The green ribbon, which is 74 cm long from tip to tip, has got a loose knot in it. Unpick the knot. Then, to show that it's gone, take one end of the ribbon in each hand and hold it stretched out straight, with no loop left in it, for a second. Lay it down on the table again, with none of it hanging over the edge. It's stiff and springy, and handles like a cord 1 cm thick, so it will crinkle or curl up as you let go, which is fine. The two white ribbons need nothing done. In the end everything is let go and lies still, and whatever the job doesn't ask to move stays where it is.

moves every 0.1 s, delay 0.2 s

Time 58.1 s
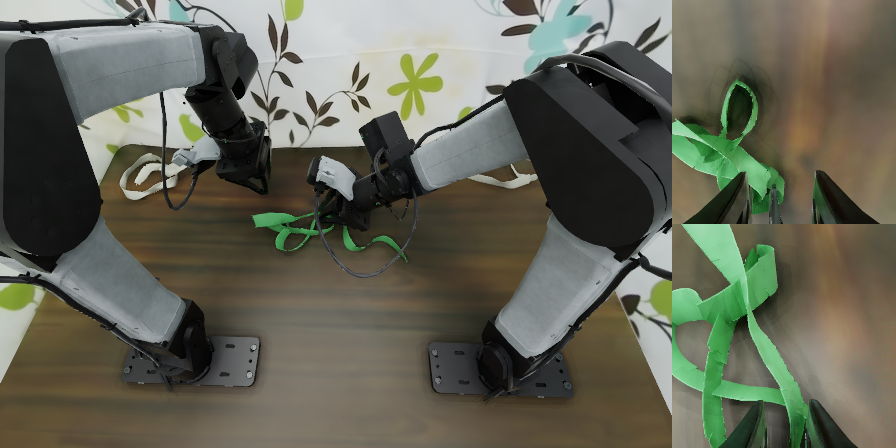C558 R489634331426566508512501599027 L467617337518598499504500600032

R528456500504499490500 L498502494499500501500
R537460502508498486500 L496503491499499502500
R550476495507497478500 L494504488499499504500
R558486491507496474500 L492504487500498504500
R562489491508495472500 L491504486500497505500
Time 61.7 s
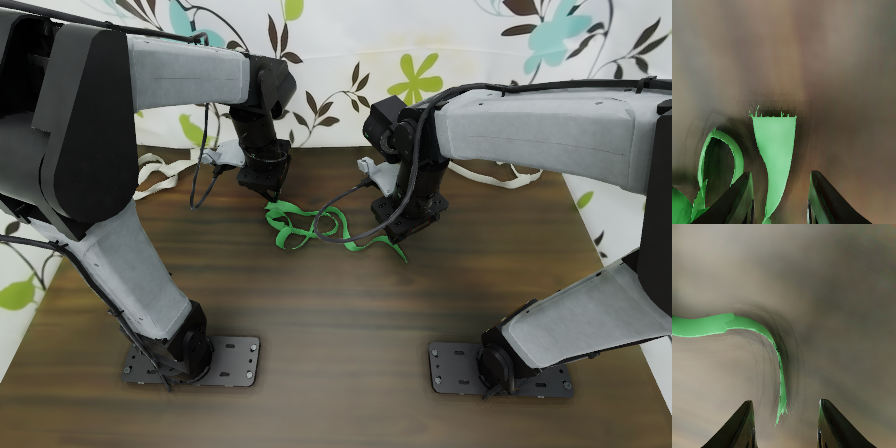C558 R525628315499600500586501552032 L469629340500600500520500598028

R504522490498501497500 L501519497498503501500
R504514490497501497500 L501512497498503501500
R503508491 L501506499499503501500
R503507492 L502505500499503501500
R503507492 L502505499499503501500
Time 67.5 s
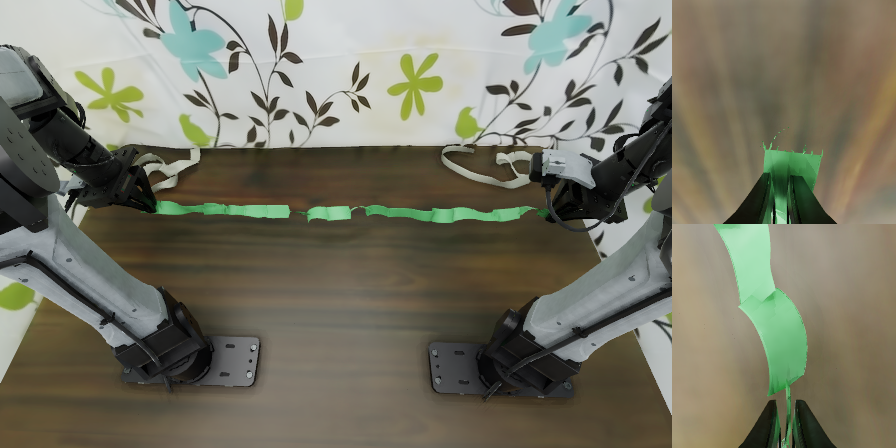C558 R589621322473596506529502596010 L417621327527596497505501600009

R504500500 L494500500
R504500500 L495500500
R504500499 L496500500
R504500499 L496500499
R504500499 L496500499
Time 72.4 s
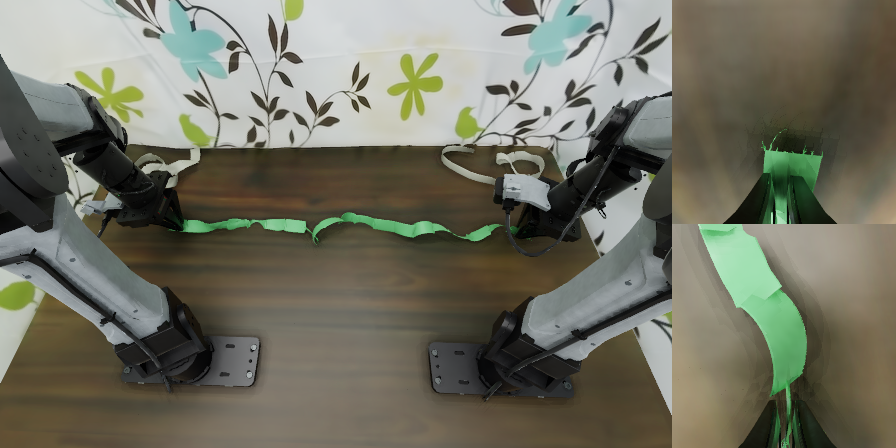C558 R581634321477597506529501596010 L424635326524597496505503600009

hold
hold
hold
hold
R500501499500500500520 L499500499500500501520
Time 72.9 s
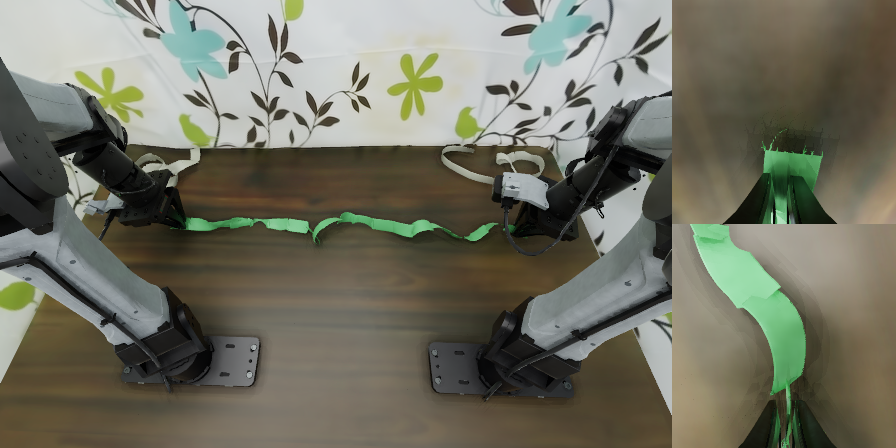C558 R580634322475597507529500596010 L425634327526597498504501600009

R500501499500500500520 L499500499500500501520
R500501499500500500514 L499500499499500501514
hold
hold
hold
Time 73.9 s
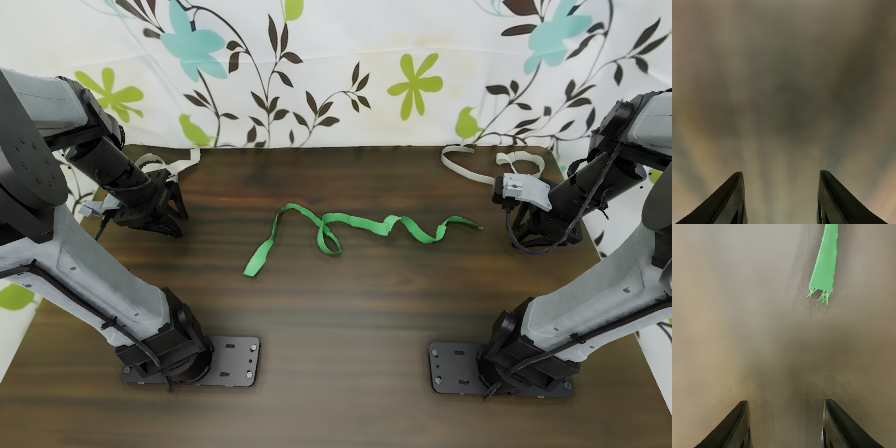C558 R577629317472596502529507596039 L427627323528596493504506600038

R509479507505500497500 L493481505504500502500
R507491504503500498500 L494495503
R506493503 L495497502
R506493504 L495497502
R506493504 L495497502
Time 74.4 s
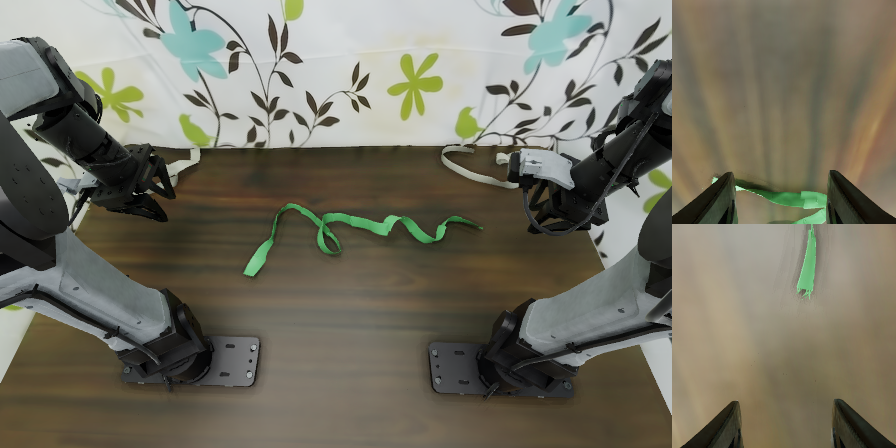C558 R578617318474596505529503596045 L427616324526597497504502600044

R505494504 L495498502
R503496502 L496499501
R502498501
hold
hold
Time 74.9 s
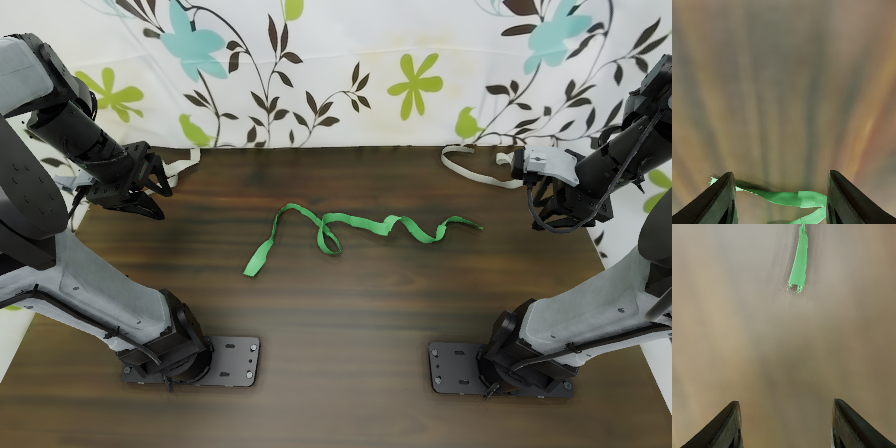C558 R579616319475597507529501596045 L426615324526597499504500600044

hold
hold
hold
hold
hold
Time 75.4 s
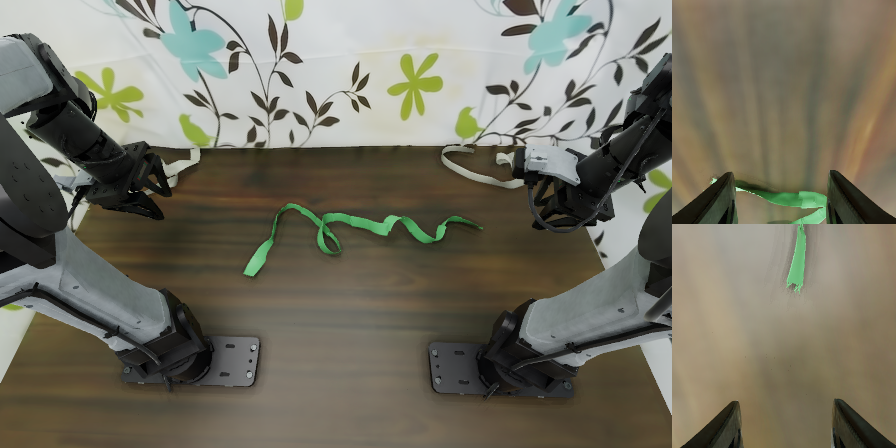C558 R580616319475597507529500596045 L426615324526597498504501600044

hold
hold
hold
hold
hold
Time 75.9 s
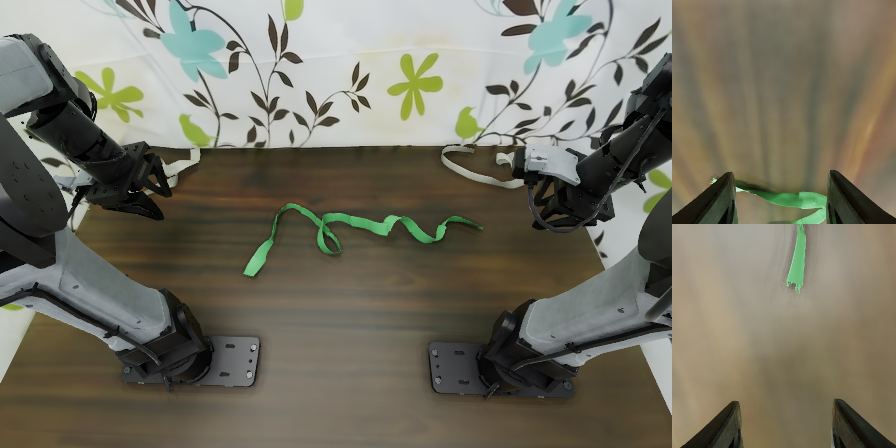C558 R580616319475597507529500596045 L426615324526597498504501600044

hold
hold
hold
hold
hold
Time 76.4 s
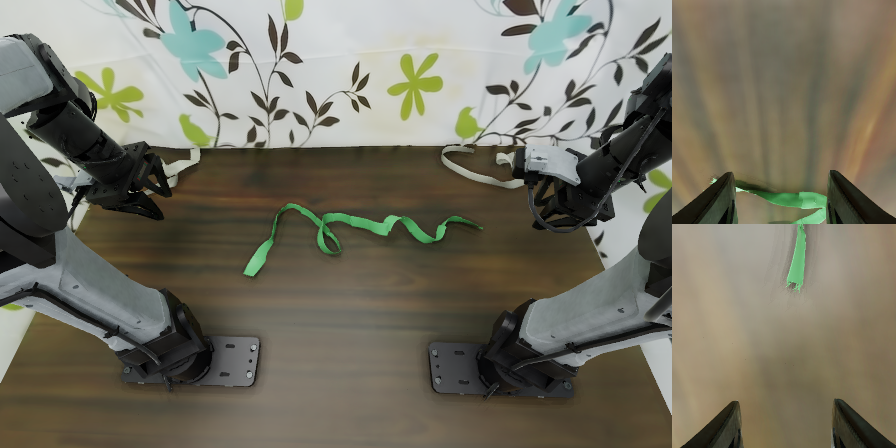C558 R580616319475597507529500596045 L426615324526597498504501600044

done
